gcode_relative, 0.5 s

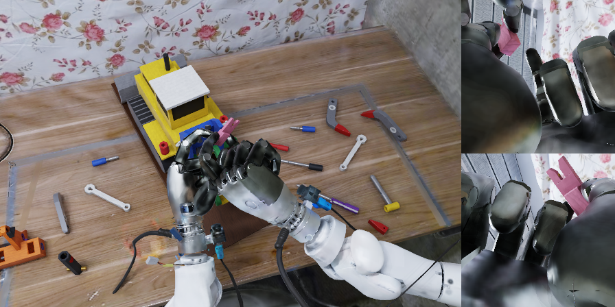R 446 -9 359, 97 25 -8, 13 -73 -67, 15, tips 54 -141 239, 54 -168 240, 48 -134 149, 70 -130 139, 78 -143 115. L 444 0 343, 23 -70 68, 97 24 -8, 33, tips -26 136 239, -27 177 240, -7 147 143, 14 148 139, 24 161 123. Camera 64 92 893, 54 -16 -83, -29 -96 0

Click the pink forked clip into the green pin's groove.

T1 G91 G1 X0.0 Y0.0 Z0.0 A0.0 B0.0 C0.0 S0.0
T2 G91 G1 X1.0 Y-1.5 Z7.2 A0.1 B-0.3 C-0.1 S15.7
T2 M100 (thumb) 3.6 7.4 -3.6
T2 M100 (index) 3.2 -9.6 -4.0
